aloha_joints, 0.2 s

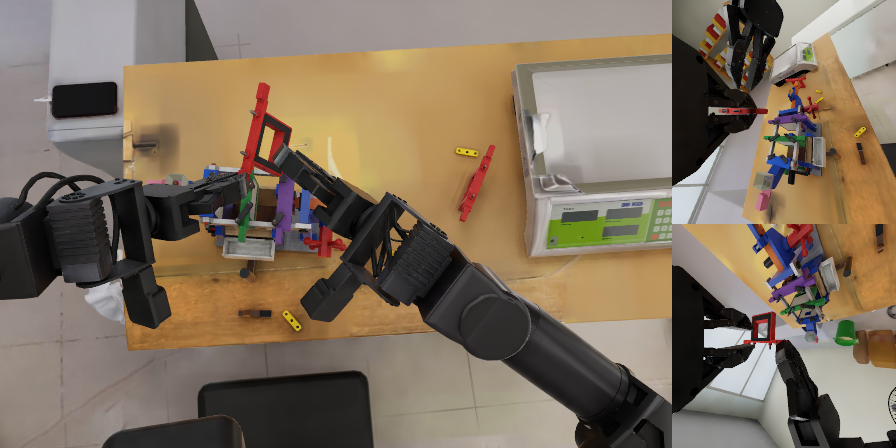R joints -103 -85 77 -135 4 -2 43, 467 -137 347, 70 56 -44, 9 54 83, 27. L joints -123 40 -93 -112 -4 -18 -53, 442 -61 327, 43 -55 -71, 27 83 -48, 10. Camera 206 -187 1113, 21 -1 -98, -6 -100 0
[-2.149, 0.698, -1.617, -1.957, -0.078, -0.313, -0.932, 0.10, -1.799, -1.476, 1.345, -2.350, 0.074, -0.031, 0.743, 0.26]

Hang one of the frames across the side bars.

[-2.177, 0.680, -1.635, -1.945, -0.067, -0.322, -1.000, 0.00, -1.848, -1.487, 1.305, -2.290, 0.014, -0.112, 0.860, 0.27]
